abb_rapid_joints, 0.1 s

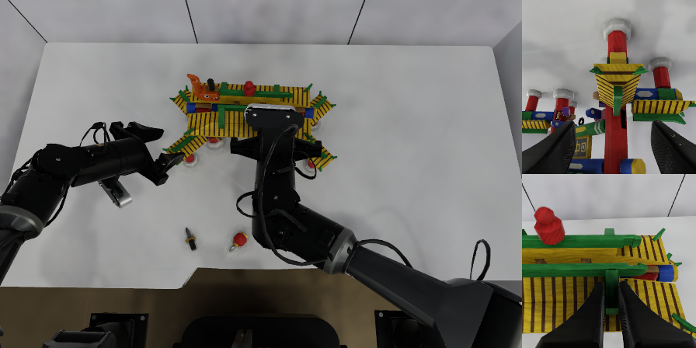R joints 57 104 -82 -63 57 89, 379 -26 214, 84 -5 -53, -5 -100 1, 10. L joints -2 86 -55 -53 40 -99, 365 183 140, 47 -53 -71, 74 67 -2, 60. Camera 121 4 750, 29 0 -96, 0 -100 0
T_ROB_R: MoveAbsJ [56.8,103.7,-82.3,-63.2,57.1,89.4], vmax, fine, tool0;
T_ROB_R: g_MoveTo 9.9;
T_ROB_L: MoveAbsJ [-2.1,86.4,-55.1,-52.7,39.7,-99.2], vmax, fine, tool0;
T_ROB_L: g_MoveTo 59.6;

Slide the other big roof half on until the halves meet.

T_ROB_R: g_MoveTo 0.0;
T_ROB_L: MoveAbsJ [-5.0,91.1,-55.6,-57.1,34.4,-94.9], vmax, fine, tool0;
T_ROB_L: g_MoveTo 60.5;
